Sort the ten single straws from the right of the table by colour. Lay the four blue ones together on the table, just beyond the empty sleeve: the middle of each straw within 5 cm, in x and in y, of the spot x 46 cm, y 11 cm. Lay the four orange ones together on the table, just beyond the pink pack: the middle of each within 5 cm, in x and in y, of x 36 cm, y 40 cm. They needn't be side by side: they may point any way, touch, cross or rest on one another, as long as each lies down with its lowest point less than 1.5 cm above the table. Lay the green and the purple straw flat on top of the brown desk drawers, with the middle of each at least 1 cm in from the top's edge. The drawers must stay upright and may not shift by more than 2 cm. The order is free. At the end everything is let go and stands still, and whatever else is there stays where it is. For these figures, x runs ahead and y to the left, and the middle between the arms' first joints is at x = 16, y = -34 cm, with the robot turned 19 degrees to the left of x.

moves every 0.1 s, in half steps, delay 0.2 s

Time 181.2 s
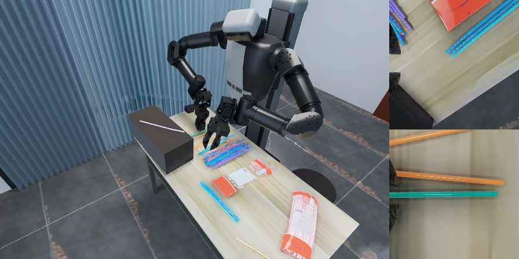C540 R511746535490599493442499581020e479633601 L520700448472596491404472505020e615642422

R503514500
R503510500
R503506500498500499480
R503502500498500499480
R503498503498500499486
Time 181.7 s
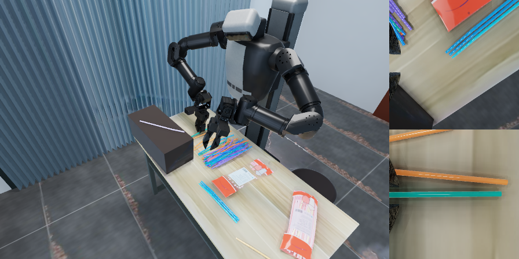C540 R511748535490599493442500581017e479635600 L520700448472596491404472505020e615642422

R503498500500498500495
R503498500501500498495
R504498498501500498495
R501480498
R500462500
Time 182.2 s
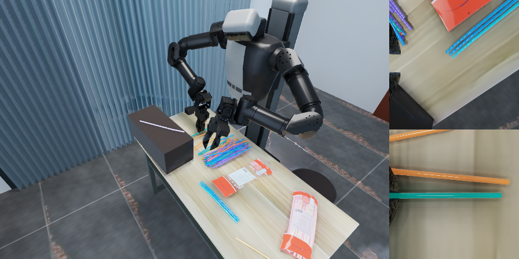C540 R511748535490599493442500581005e479633602 L520700448472596491404472505020e615642422

R498430506
R496410515
R492394519
R492384522
R491380521
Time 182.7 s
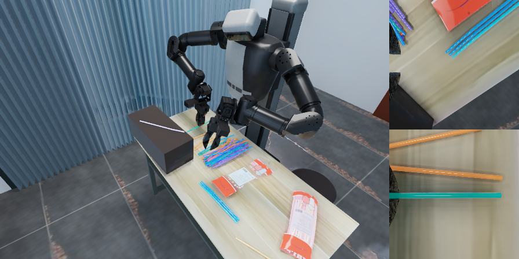C540 R511734539490599495442499581006e479627608 L520700448472596491404472505020e615642422

R492380519
R491380521
R489380520
R489388517
R487396516495500503494
